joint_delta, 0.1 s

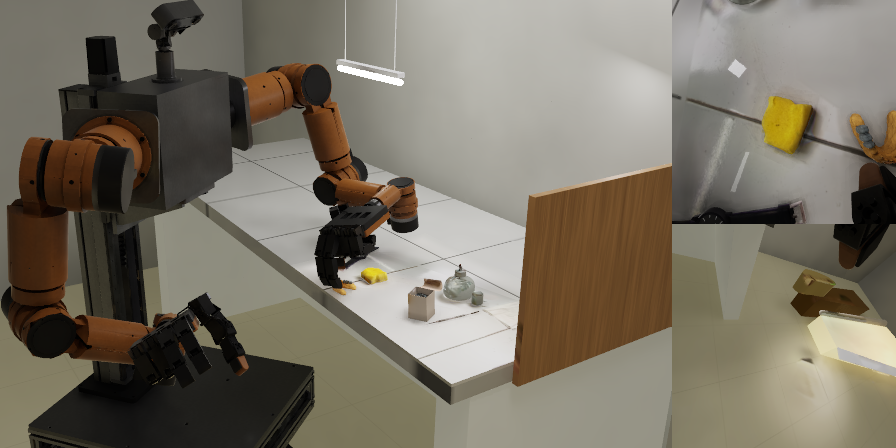R joints 85 -99 55 69 -104 -126 -44, 335 -547 119, 77 0 -64, 1 100 0, 150, tips -94 -46 167, -184 -207 115, -160 -231 111, -37 -90 42, -19 -109 34. L joints -102 -84 -97 82 -92 -89 -79, 323 124 52, 0 4 -100, 35 -94 -4, 87, tips -97 65 156, -129 156 153, -104 176 151, -37 91 43, -18 109 35. Camera 949 -1612 854, -33 88 -34, 94 35 0

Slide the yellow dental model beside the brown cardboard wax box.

Ri500500501m500500500r500500499l500500500 L499500500494500500505499t500499500i501499500m501499500r500500499l500500499
